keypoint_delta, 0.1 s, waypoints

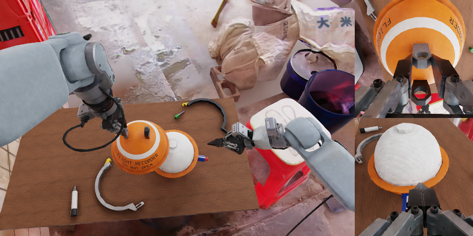R 115 778 342, -86 49 10, 12 0 99, 0. L -155 623 315, 15 99 -1, 1 1 100, 22. Camera 1381, 0 87 50, 100 0 0

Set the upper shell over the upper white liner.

R500500500500500500500500500 L520501504499499481500500525
